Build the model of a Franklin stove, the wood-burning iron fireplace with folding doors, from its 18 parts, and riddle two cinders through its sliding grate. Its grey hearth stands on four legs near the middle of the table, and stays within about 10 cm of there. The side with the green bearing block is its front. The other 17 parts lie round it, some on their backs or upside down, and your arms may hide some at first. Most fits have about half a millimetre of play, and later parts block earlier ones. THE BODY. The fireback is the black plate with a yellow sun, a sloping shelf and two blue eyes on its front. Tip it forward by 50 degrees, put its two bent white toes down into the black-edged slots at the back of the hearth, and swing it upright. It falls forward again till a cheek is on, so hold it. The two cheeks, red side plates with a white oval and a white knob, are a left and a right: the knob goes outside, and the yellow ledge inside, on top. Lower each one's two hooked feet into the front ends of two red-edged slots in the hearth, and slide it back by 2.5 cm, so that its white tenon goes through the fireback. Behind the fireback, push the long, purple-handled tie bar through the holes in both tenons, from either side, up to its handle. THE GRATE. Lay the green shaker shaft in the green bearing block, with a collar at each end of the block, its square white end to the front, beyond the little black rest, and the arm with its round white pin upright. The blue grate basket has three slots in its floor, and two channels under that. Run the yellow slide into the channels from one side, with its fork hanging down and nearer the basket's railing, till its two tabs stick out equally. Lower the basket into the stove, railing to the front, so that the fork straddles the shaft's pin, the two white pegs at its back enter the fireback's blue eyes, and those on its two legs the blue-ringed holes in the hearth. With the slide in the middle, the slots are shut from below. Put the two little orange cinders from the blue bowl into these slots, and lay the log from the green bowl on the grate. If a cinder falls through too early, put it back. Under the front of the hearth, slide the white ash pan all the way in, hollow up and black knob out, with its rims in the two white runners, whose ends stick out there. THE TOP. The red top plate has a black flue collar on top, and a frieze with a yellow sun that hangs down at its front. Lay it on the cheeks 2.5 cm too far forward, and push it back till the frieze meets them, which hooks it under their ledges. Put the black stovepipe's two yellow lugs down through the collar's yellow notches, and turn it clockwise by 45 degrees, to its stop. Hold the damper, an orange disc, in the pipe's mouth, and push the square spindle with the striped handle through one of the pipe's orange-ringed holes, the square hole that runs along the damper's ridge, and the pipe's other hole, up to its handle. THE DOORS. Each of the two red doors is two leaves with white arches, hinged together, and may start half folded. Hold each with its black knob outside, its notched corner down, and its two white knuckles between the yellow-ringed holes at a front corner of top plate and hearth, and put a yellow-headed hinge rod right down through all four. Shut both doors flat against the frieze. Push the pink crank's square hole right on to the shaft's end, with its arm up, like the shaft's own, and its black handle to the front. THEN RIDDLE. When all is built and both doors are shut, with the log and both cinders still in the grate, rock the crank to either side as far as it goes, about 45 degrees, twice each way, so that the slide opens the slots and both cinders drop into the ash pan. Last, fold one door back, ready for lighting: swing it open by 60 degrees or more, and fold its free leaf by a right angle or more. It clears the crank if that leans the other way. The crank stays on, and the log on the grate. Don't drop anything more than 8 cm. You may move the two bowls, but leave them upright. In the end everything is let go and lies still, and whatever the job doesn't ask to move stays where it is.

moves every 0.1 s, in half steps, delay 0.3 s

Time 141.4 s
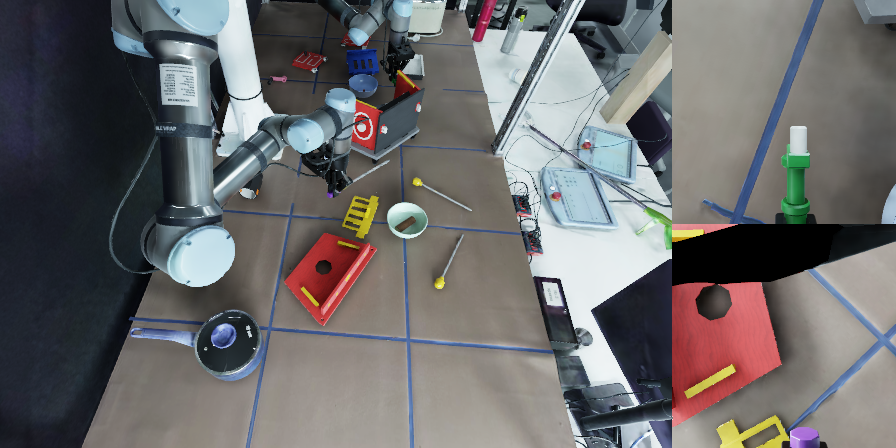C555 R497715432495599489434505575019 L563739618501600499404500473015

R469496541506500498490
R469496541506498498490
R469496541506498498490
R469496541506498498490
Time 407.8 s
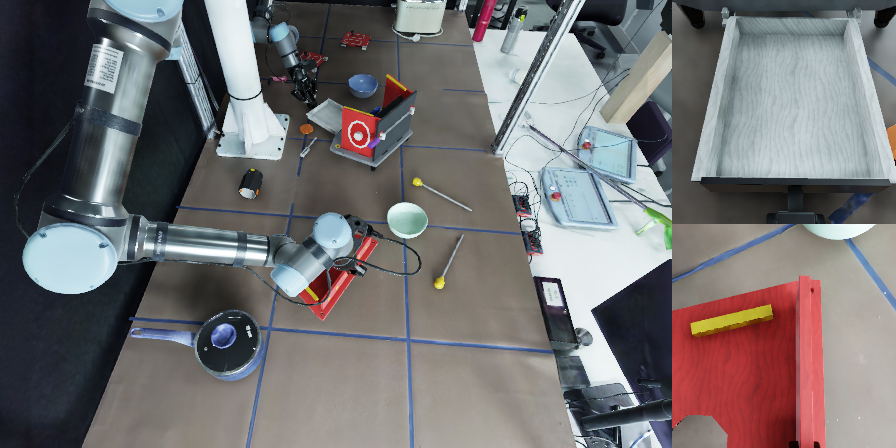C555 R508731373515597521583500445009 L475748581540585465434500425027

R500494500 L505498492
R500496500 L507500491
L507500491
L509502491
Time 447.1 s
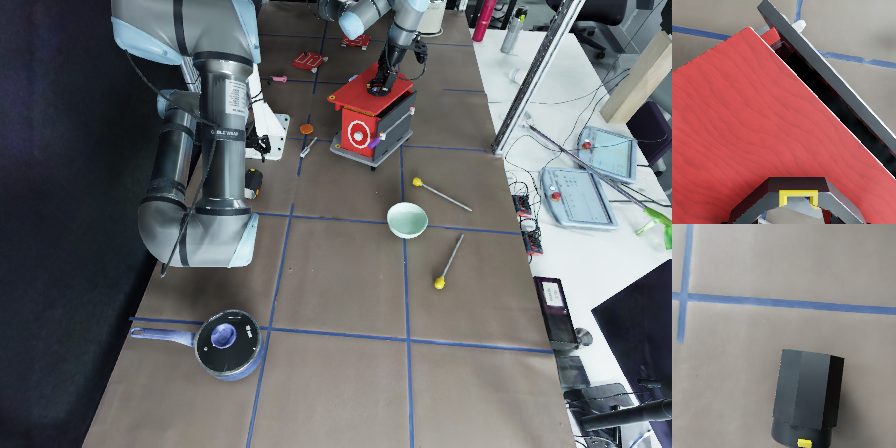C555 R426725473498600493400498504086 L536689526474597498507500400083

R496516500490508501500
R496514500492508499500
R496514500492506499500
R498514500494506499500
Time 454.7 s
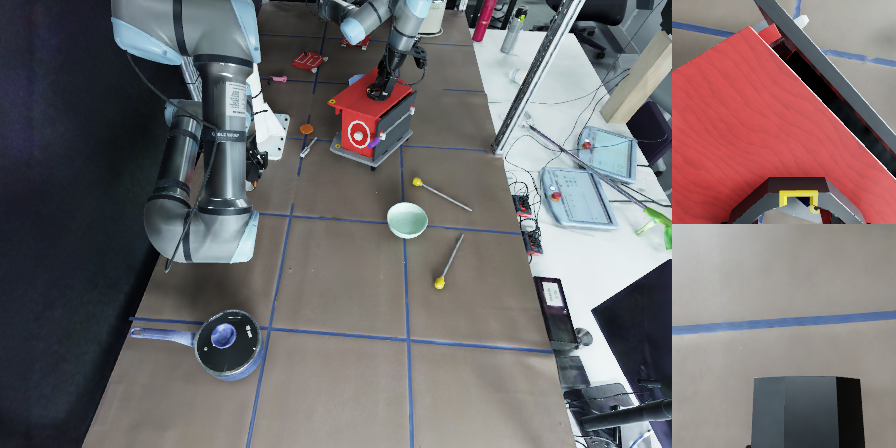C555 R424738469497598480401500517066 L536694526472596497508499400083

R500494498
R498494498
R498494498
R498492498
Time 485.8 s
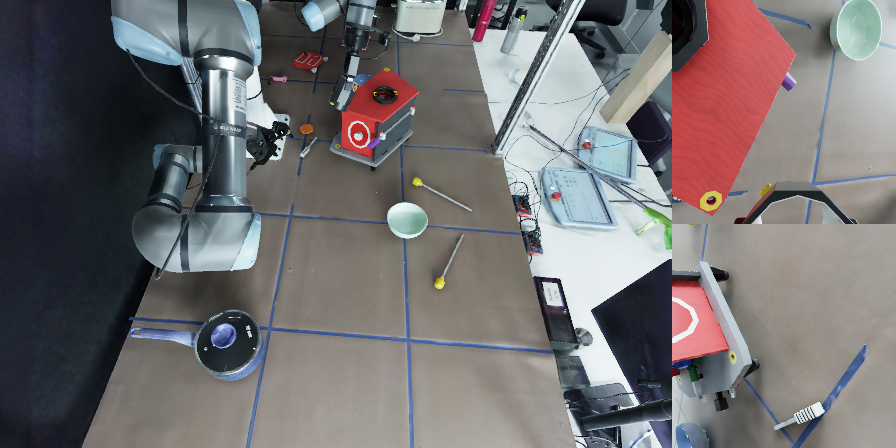C555 R456724494553571547432569473087 L508671500484589458504458409066

R503532536516532553500 L548486522508522473490
R501534534514534551500 L548486522508522475490
R498536530512536547500 L548486522510522475490
R496538528512536545500 L548486524510522477490
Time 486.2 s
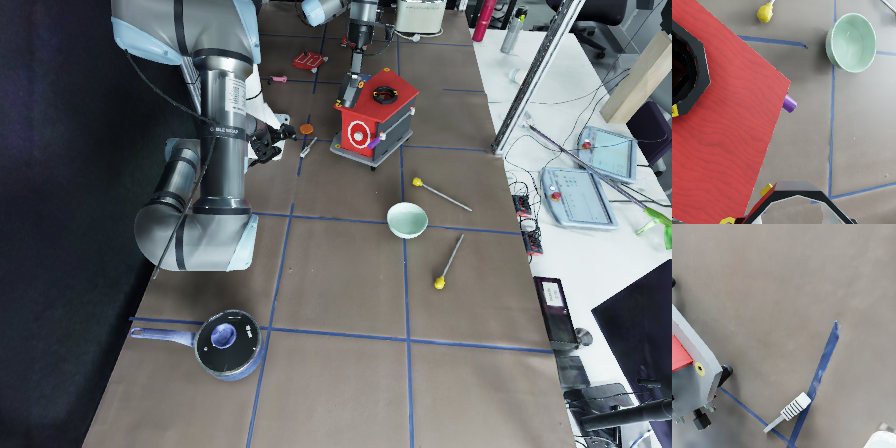C555 R456727498542578546416553487087 L513670502490592462491461408066

R494534523509532537500 L548486524510522477490
R492530519507530532500 L548488526510522477490
R495522512504520520500 L546488526508522479490
R497514508503514512500 L546488526508522479490
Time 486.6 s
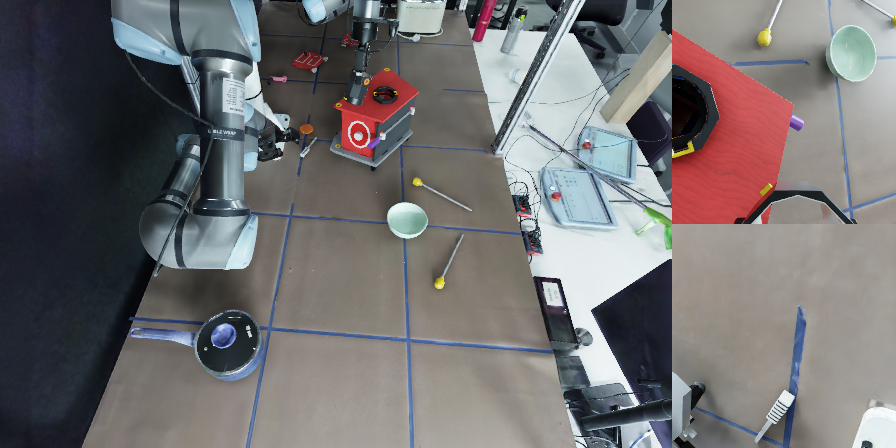C555 R456732502533583546406535503087 L519669505496594466479466408066

R498508504500508506500 L546490526508522479490
R500504502 L546490526510522479490
L546490528510522479490
L546490528510522481490
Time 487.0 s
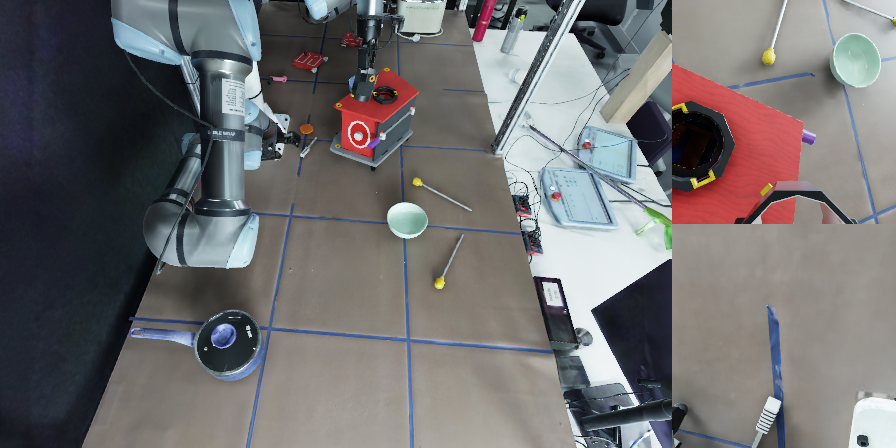C555 R455735504528585545404525513087 L524668508501595470468472410066

L545490530510522481490
L545490530510522481490
L545490530510522481490
L545492530511522483490
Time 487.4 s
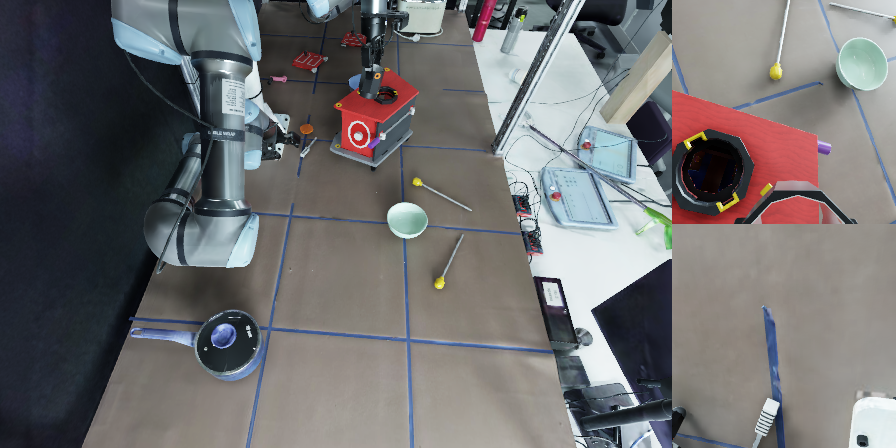C555 R455735504528585544404525514087 L529667511507596474457479412066

L543492531511520483490
L541494529511520485490
L534494525509516487490
L530496524509516487490
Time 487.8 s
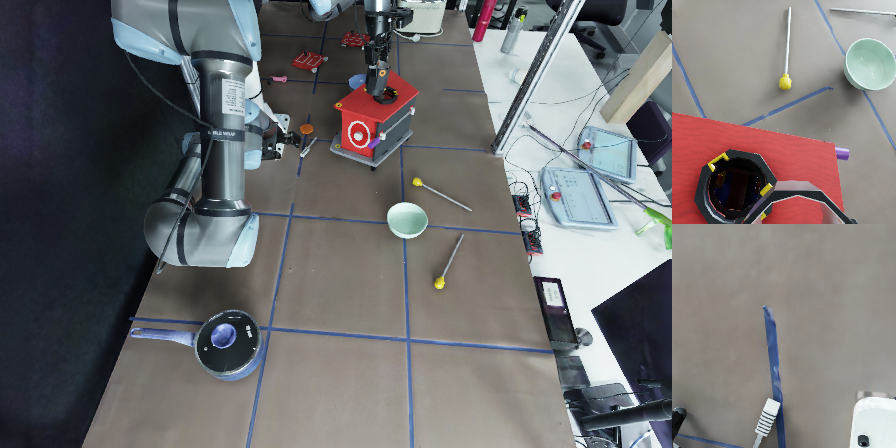C555 R455735504528585544404525514087 L534666515511597477448486416066

L528498524507514489490
L528498522507512489490
L524500520507510491490
L522504518505508494490
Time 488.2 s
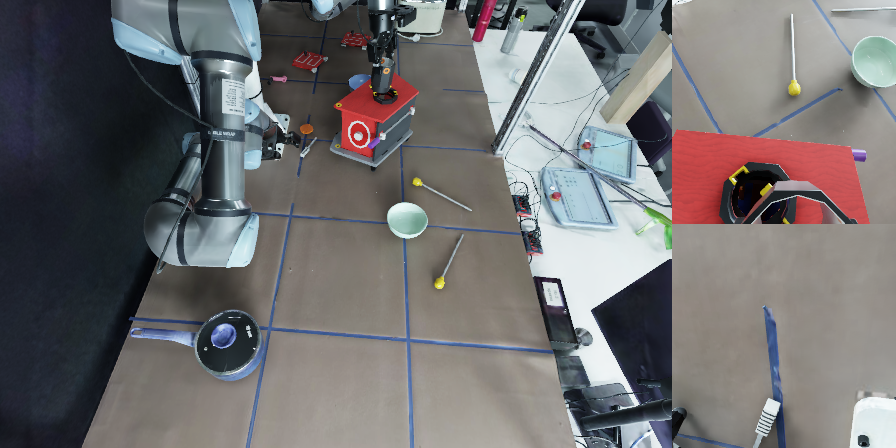C555 R455735504528585544404525514087 L538666517515597480441492420066

L517508517505506494490
L517510517506506496490
L515512515506506496490
L513510513504504496490
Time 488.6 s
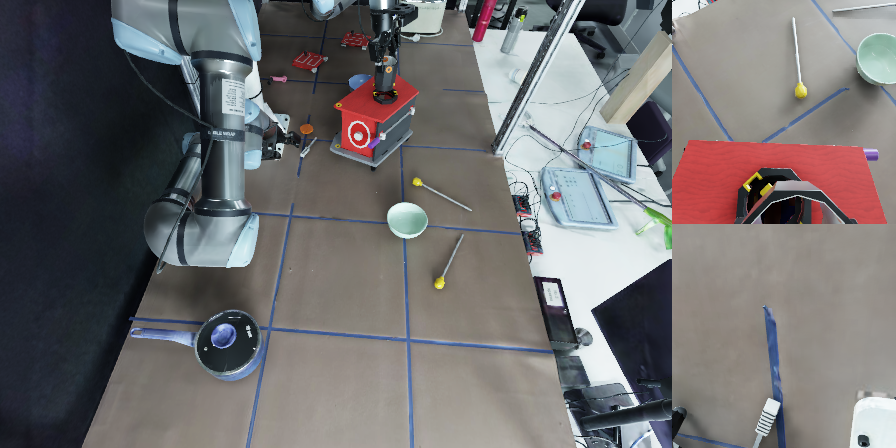C555 R455735504528585544404525514087 L541666519518597481437497422066

L511512511
L509514507
L506514505
L504514504
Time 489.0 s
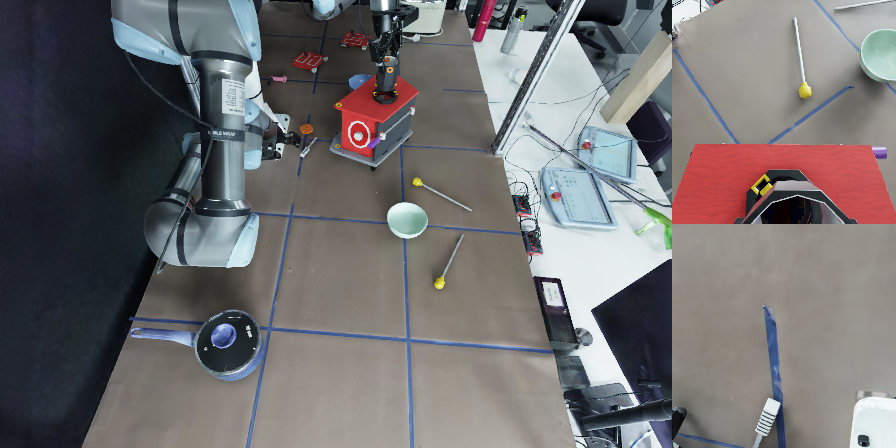C555 R455735504528585544404525514087 L542667520519597483435499424066

L502514502
L500514502
L500514502
L500512502
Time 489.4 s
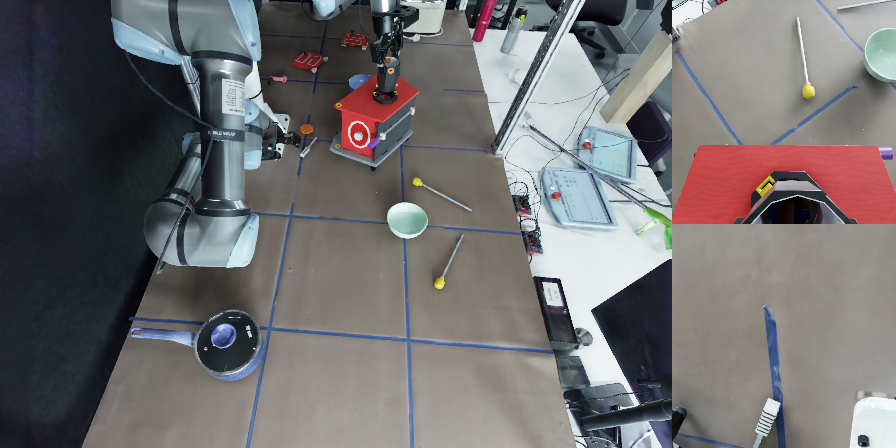C555 R455735504528585544404525514087 L543668521520597483435500424066

L500512502
L502512502
L502512502
L502512502
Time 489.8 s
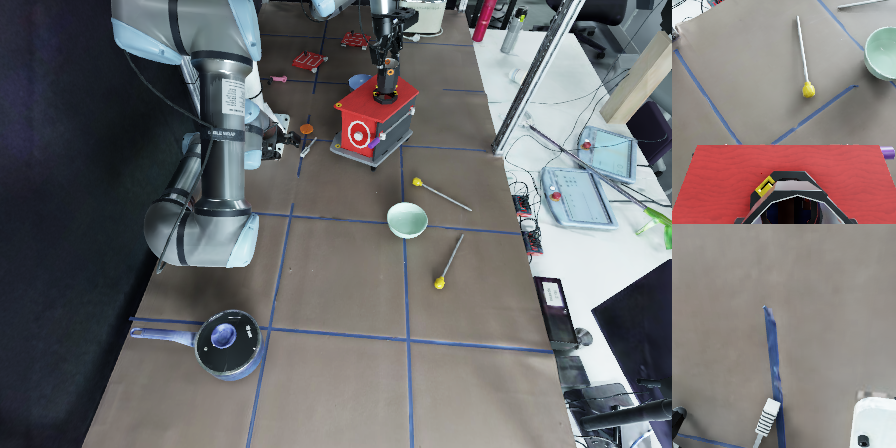C555 R455735504528585544404525514087 L543669521520597483435500424066

L500512502
L500512502
L500512502
L500512502
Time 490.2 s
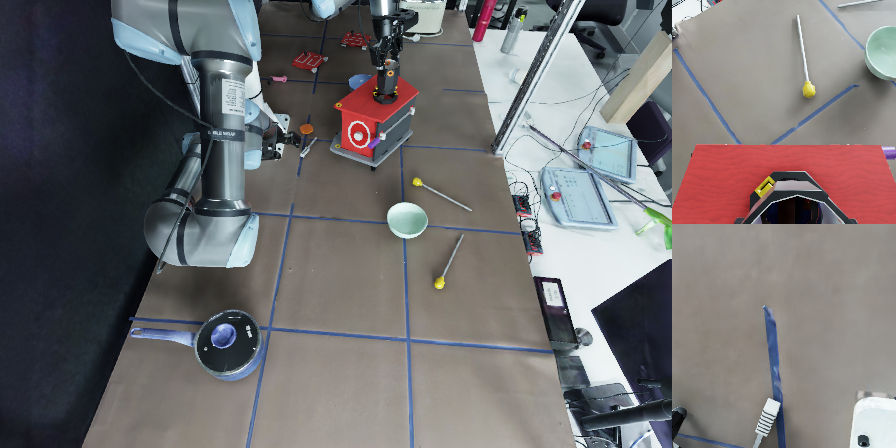C555 R455735504528585544404525514087 L543670521520597483435500424066

L502510502
L502508502
L502506502
L500504502
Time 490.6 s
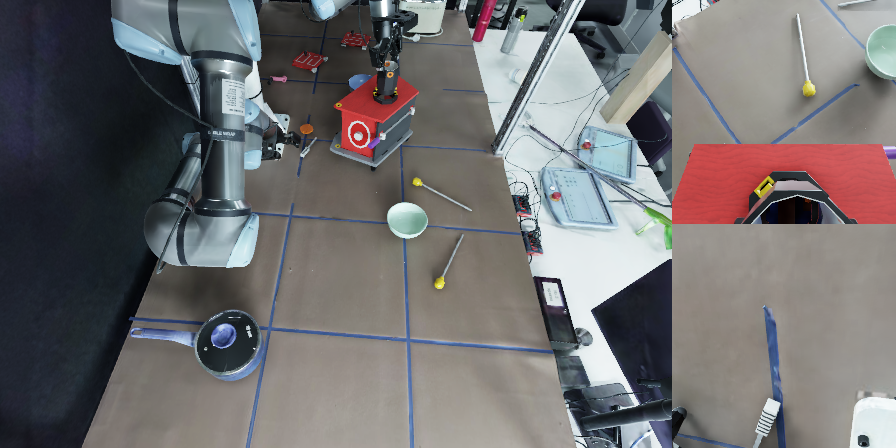C555 R455735504528585544404525514087 L543671521520597483435500424066

L500504502
hold
hold
hold
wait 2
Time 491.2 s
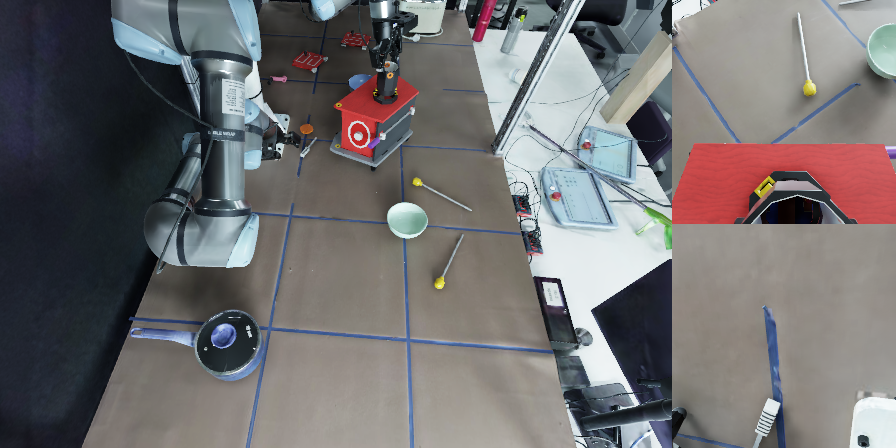C555 R455735504528585544404525514087 L543672521520597483435500424066

hold
L500502500502502502490
L500504500
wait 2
L500500498
L500502498
L502504500
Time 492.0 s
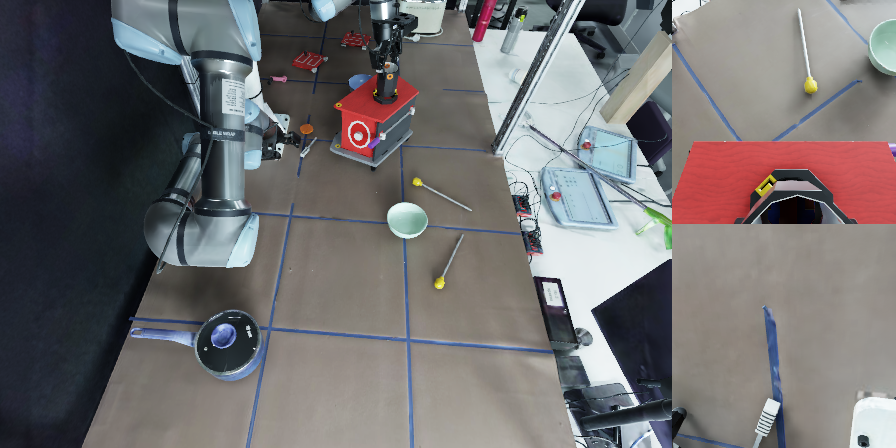C555 R455735504528585544404525514087 L543673522519597484434500424066

L502506500
L500506500
L500508500
L500510500
L500512500
L500514500
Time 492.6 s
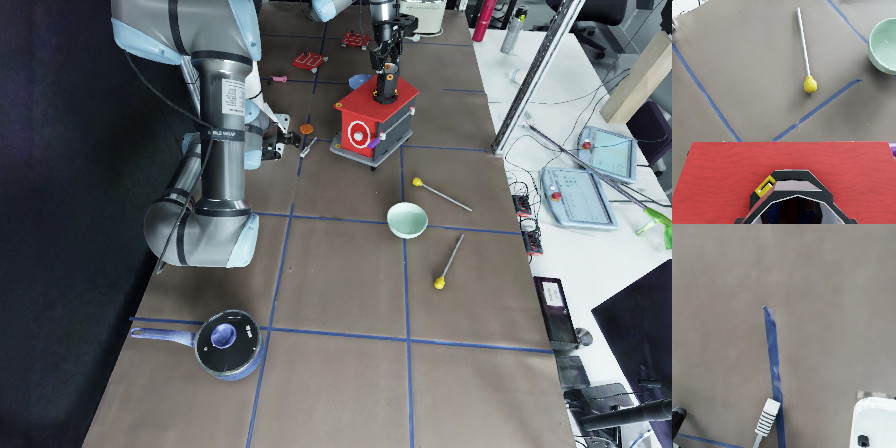C555 R455735504528585544404525514087 L543674521519597484434500425066

L500514502
L500514502
L500514502
L500514502
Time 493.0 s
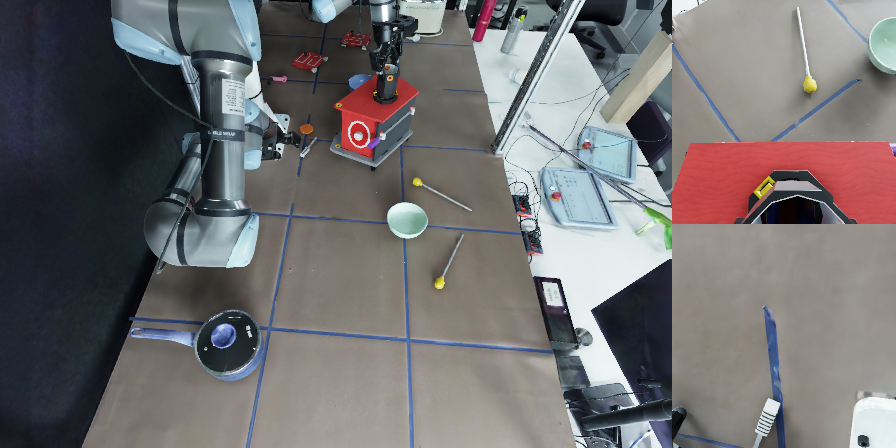C555 R455735504528585544404525514087 L543675521519597484434500425066

L500514502
L498514502
L498512502
L498510502
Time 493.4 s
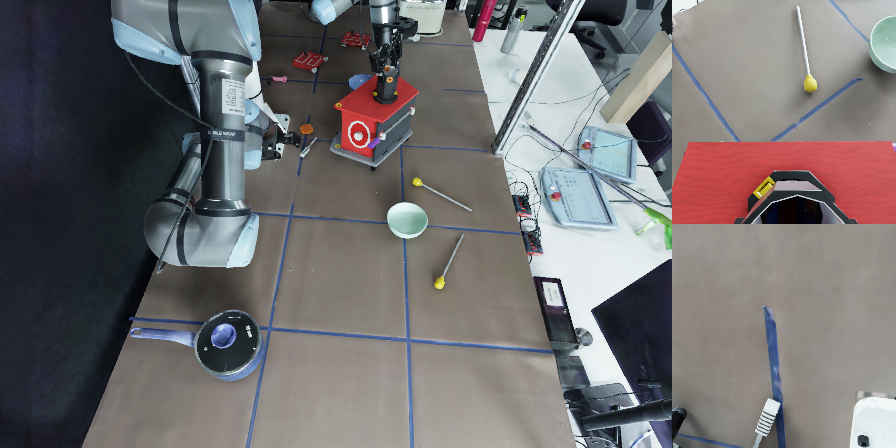C555 R455735504528585544404525514087 L543676521519597484434500425066

L500510502
L500510500
L500510500
L500508500
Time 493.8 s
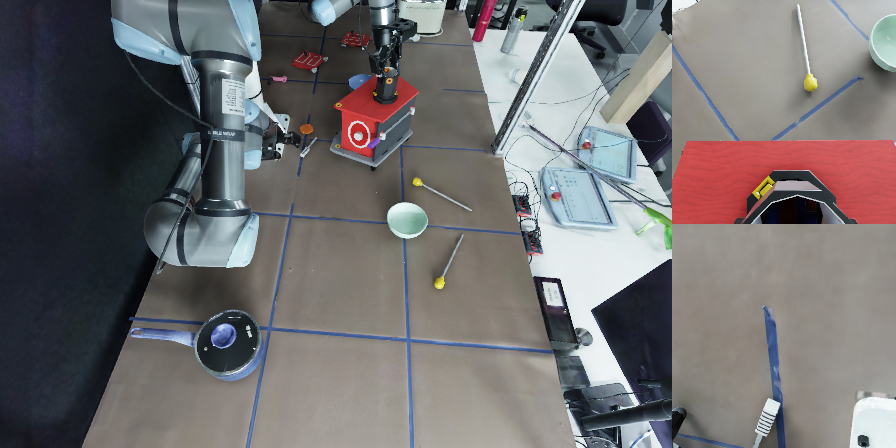C555 R455735504528585544404525514087 L543677521519597484434500425066

L500508500
L500508502
L500508502
L500508502
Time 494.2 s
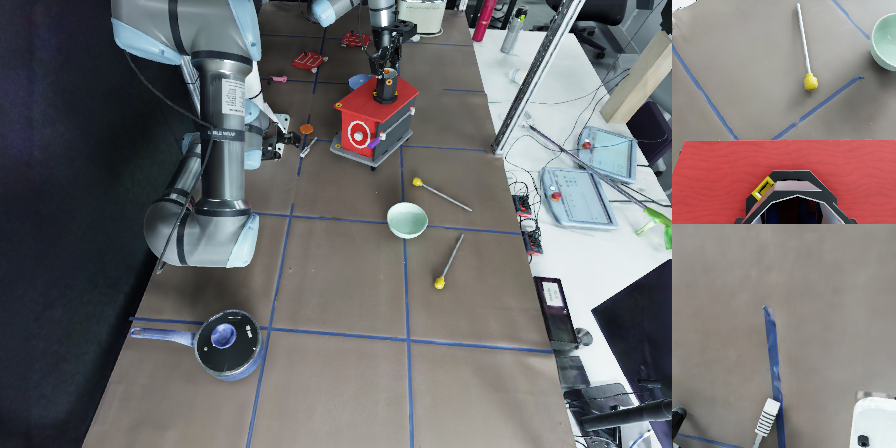C555 R455735504528585544404525514087 L543678521519597484434500425066

L500508502
L500508500
L500508500
L500508500
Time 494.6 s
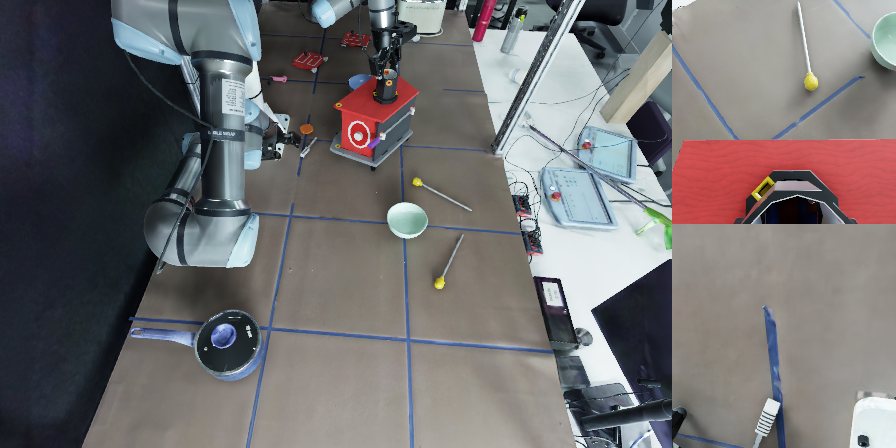C555 R455735504528585544404525514087 L543679521519597484434500425066

L500506500
hold
hold
hold
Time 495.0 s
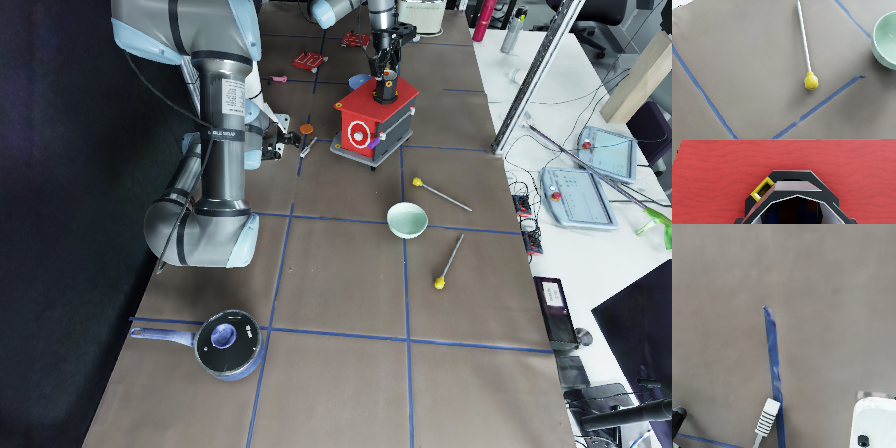C555 R455735504528585544404525514087 L543680521519597484434500425066

L500502502500504500490
L500502502500508500490
L500502502500512500490
L498502502502514500490
L498502504502514502490
L498502502502516502490
L500502502500516502490
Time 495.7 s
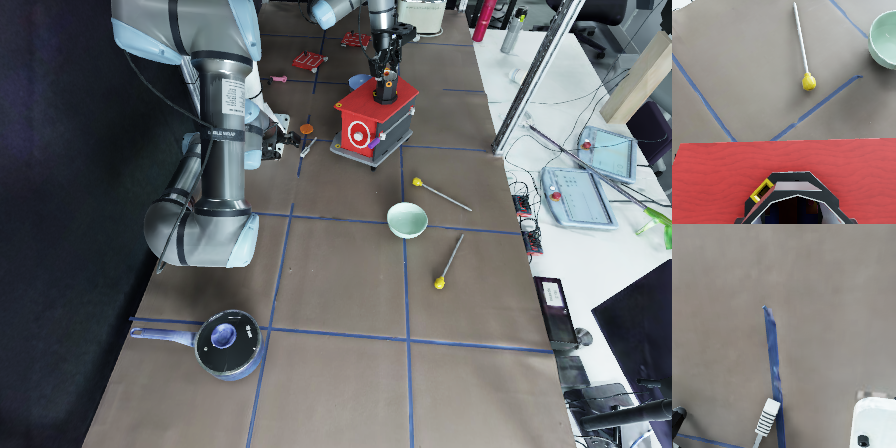C555 R455735504528585544404525514087 L543680521519597483433500426066

L500502502500516500490
L500502502500516500490
L500502502500516500490
L500502502500512500490
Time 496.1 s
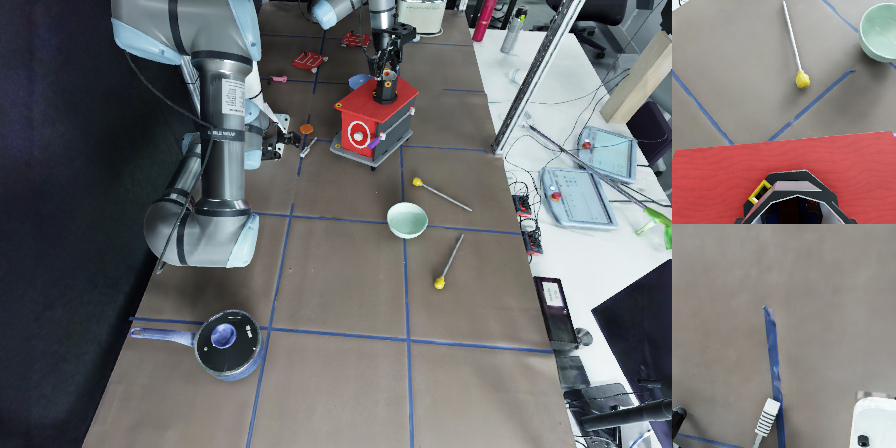C555 R455735504528585544404525514087 L543680521517597482428500431066

L500502504500508500490
L500502504
L500502504
L500502504
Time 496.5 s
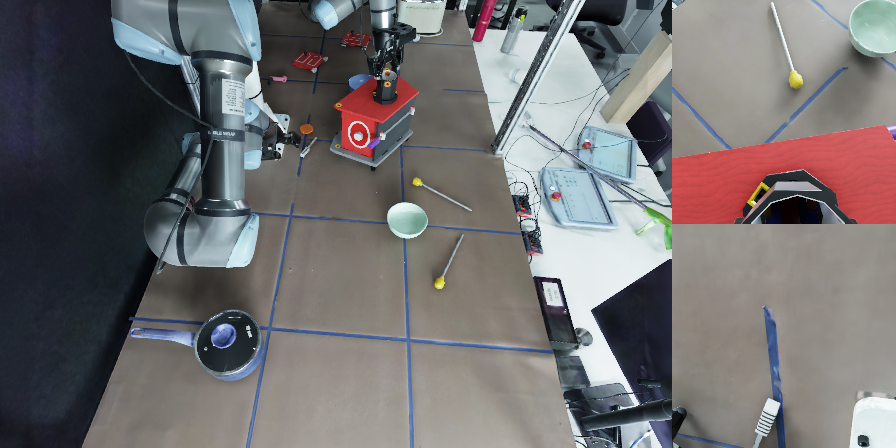C555 R455735504528585544404525514087 L543680521517597481423500436066

L500502504
L500502504
hold
L500502504
hold
L500502504
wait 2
L500502504502504502490
L500502502502506502490
L500502502502508502490
L500502502502510502490
L500502502500510500490
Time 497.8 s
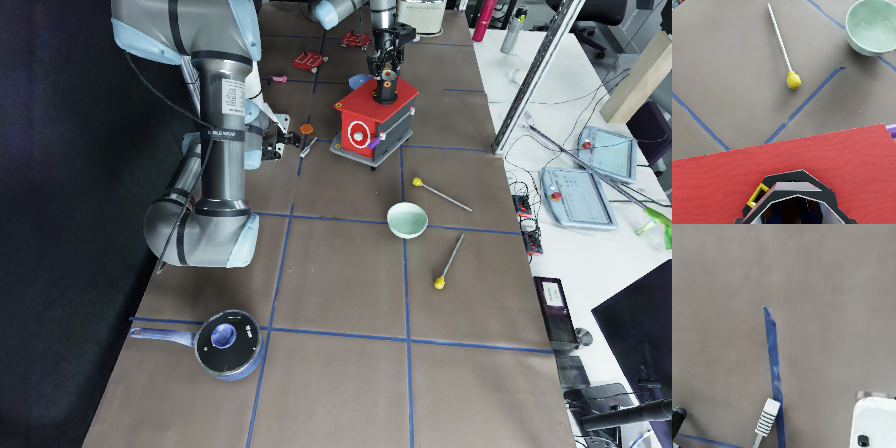C555 R455735504528585544404525514087 L543680521516597480422500437066

L498502502500510500490
L498502502500510500490
L500502502500510500490
L498502502500512500490
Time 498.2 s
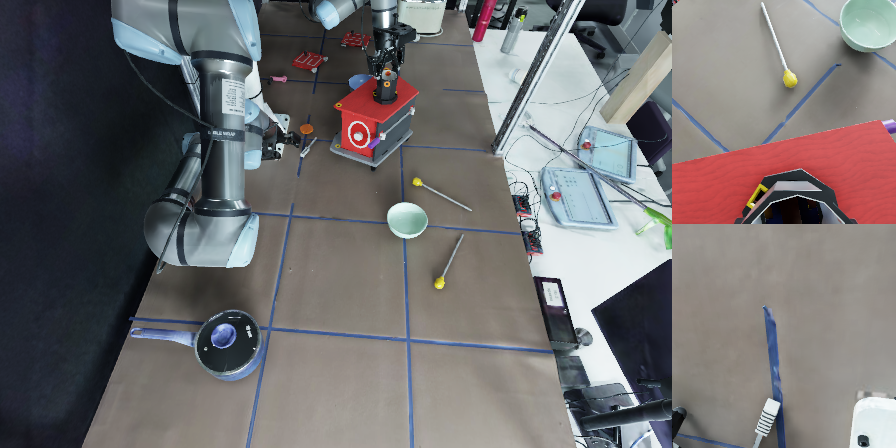C555 R455735504528585544404525514087 L543680521515597480420500440066

L498502502500512500490
L500502502500512502490
L500502502500512502490
L500502502500512502490
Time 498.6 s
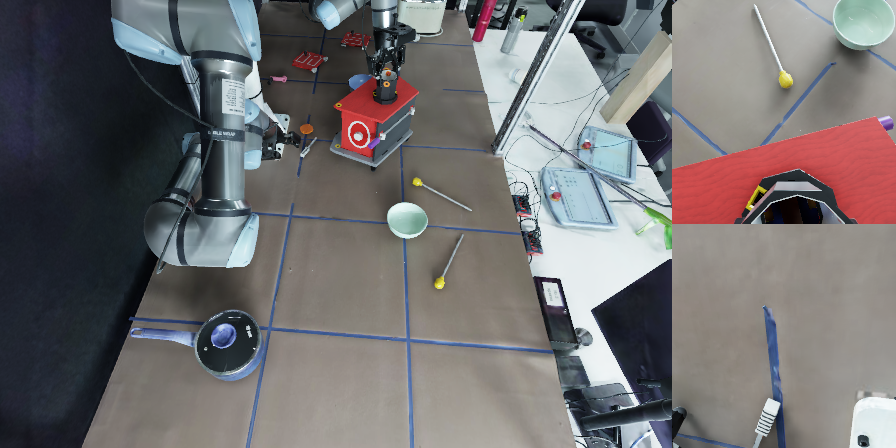C555 R455735504528585544404525514087 L543680521515597479417500444066

L500502502500510500490
L498502502500510500490
L498502502500510500490
L498502502500512500490
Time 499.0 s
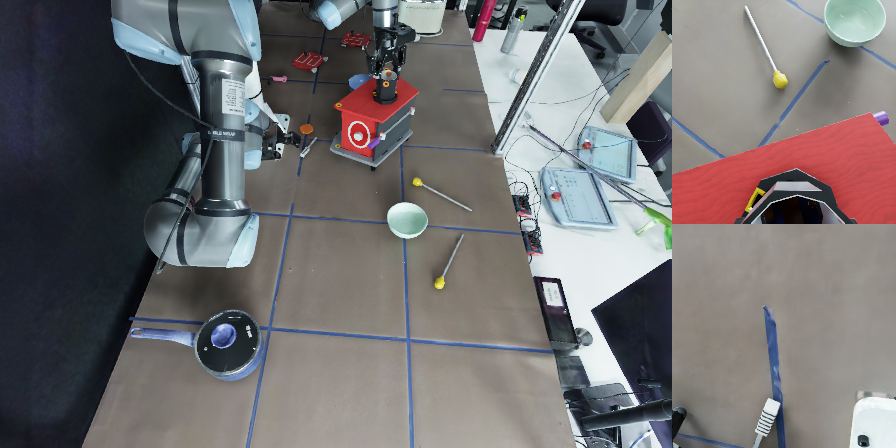C555 R455735504528585544404525514087 L543680521513597479415500448066

L498502502500512500490
L500502502500512500490
L500502502500512502490
L500502502502510502490
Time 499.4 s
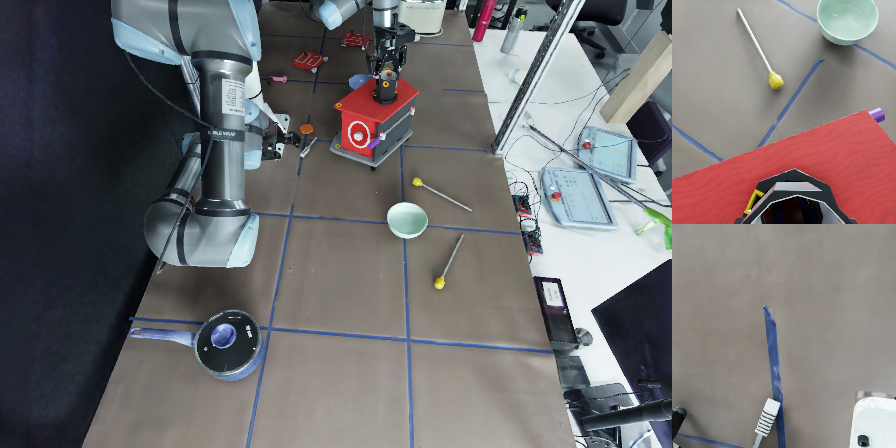C555 R455735504528585544404525514087 L543680521513597478412500452066

L500502502502510502490
L500502502502510500490
L498502502500510500490
L498502502500512500490
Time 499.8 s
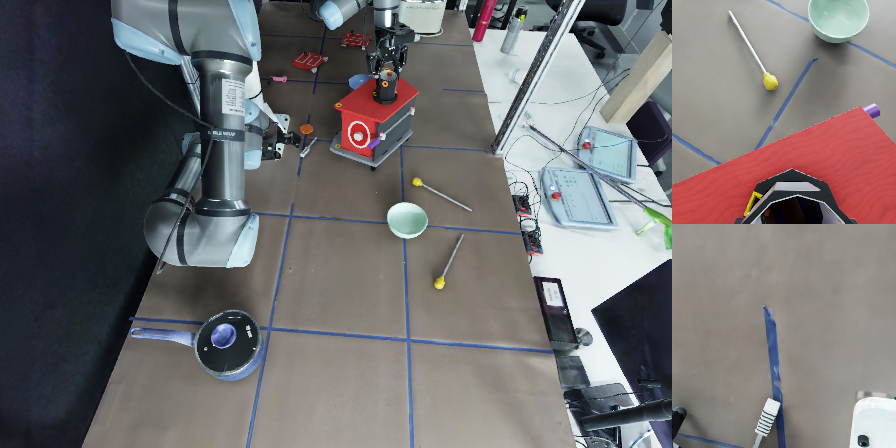C555 R455735504528585544404525514087 L543680521512597477410500456066

L498502502500512500490
L500502502500514500490
L500502502500516502490
L500502502500522502490
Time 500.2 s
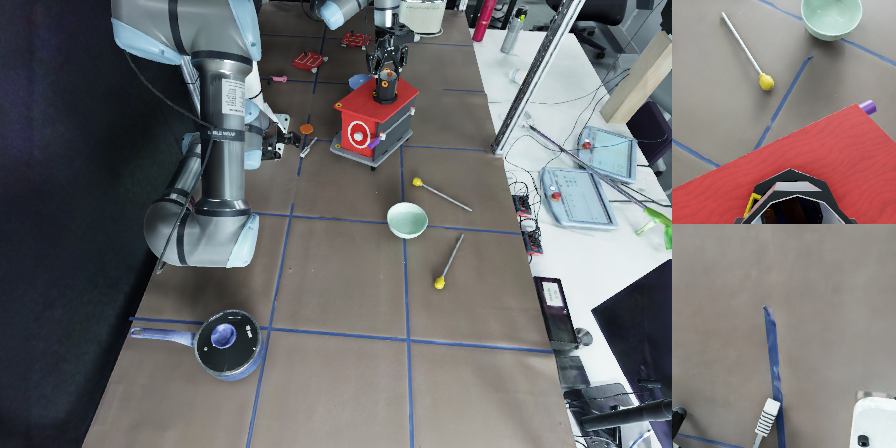C555 R455735504528585544404525514087 L542680521511597477408501460066

L500502502500526502490
L498502502500530500490
L498502500500532500490
L498502500502532500490
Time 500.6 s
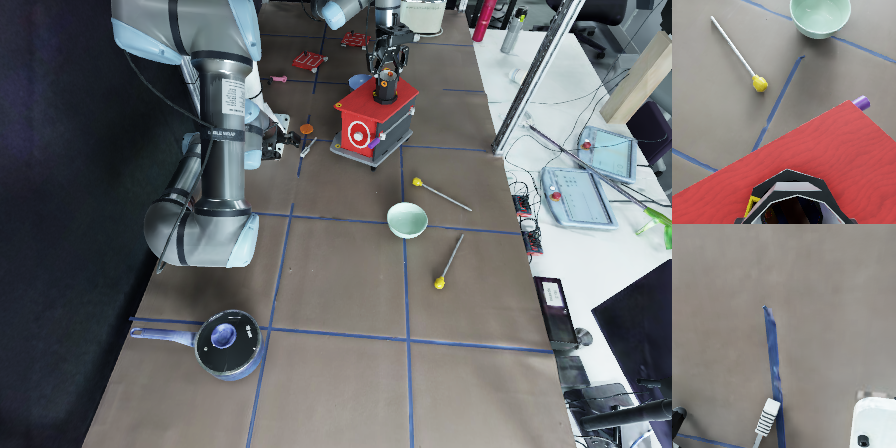C555 R455735504528585544404525514087 L542680521509597476406500465066

L498502502502532500490
L498500502502532500490
L498500502500530502490
L498500502500522502490
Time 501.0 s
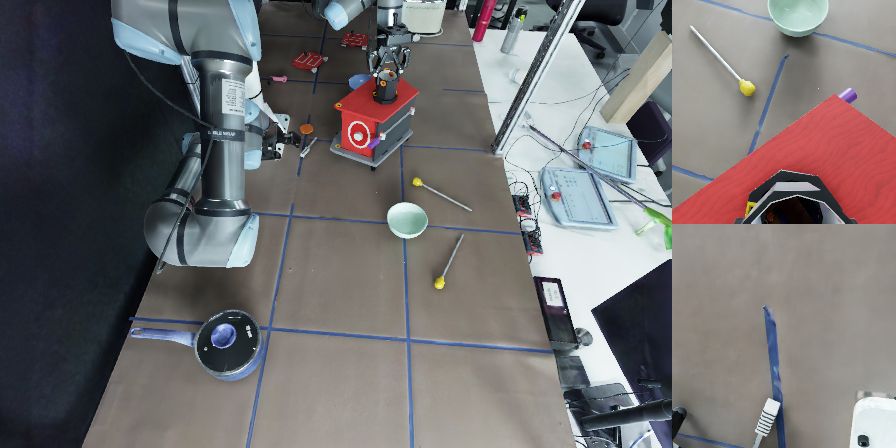C555 R455735504528585544404525514087 L542680521506597475403500477066

L500500500500516502490
L500500500500508500490
hold
hold
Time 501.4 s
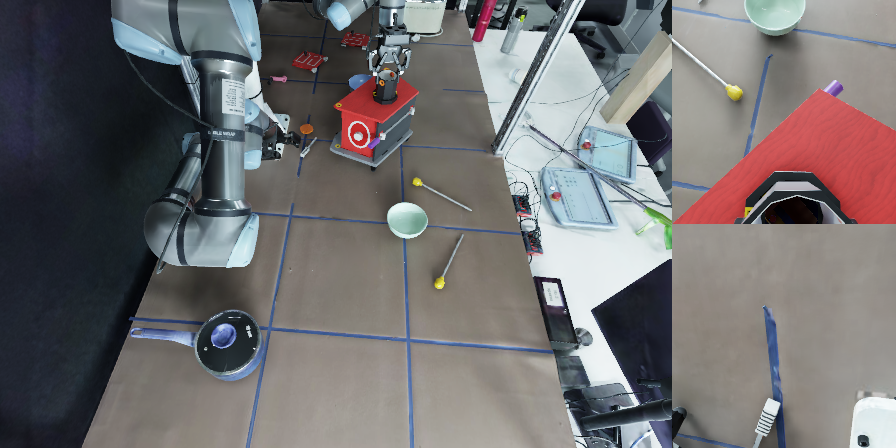C555 R455735504528585544404525514087 L542680521503597475400500491066

hold
hold
L500500500500500500522
L500500500500500500522
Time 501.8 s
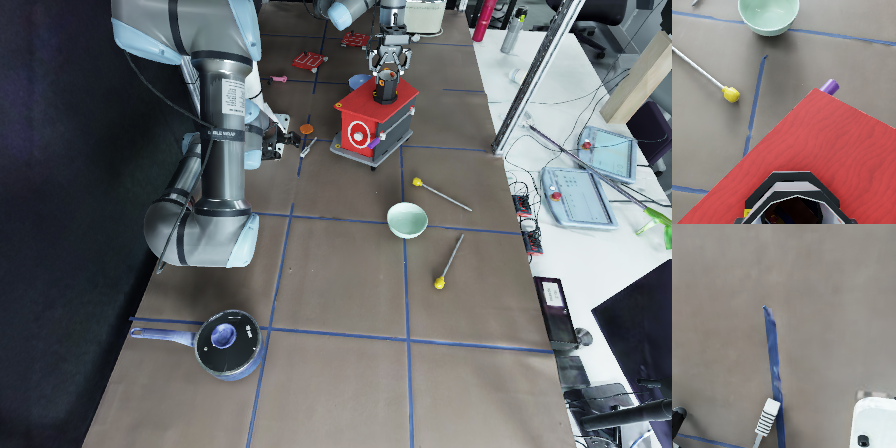C555 R455735504528585544404525514087 L542680521502597475400500493066

L500500500500500500522
L500500500500500500522
L500500500500500500519
hold
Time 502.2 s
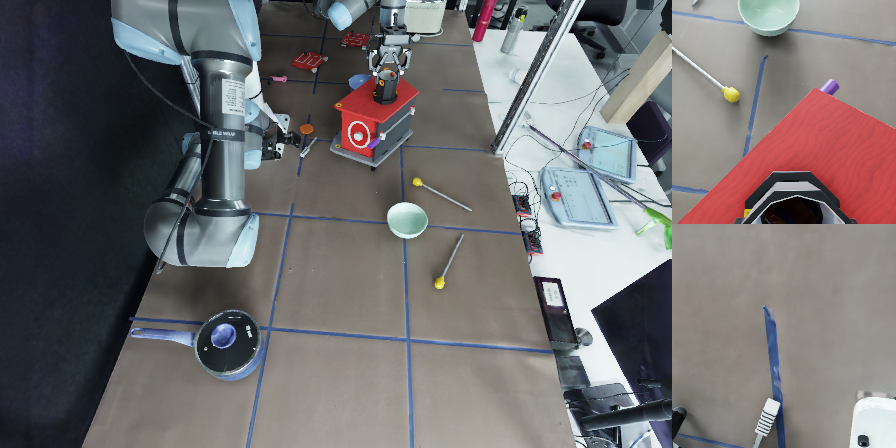C555 R455735504528585544404525514087 L542680521502597475400500493067

hold
hold
hold
hold
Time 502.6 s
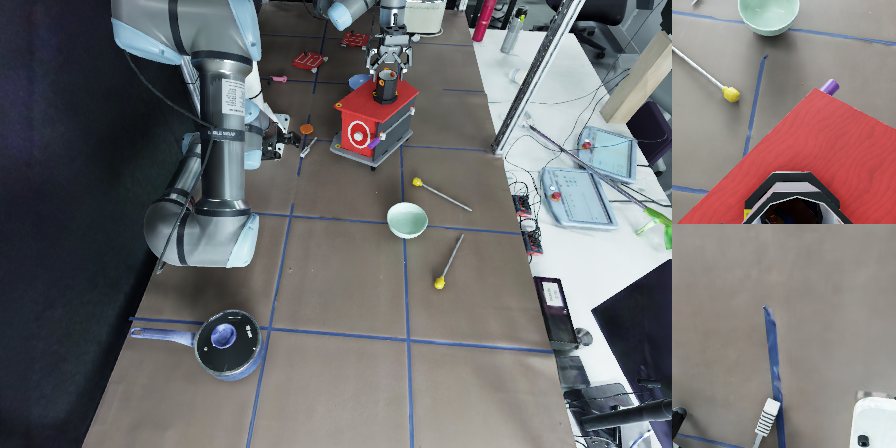C555 R455735504528585544404525514087 L542680521502597475400500493088

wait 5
L500488504
L500476506
L499464510
L501460510
L501454510
L501452510
L499450510
L499448510500498500500
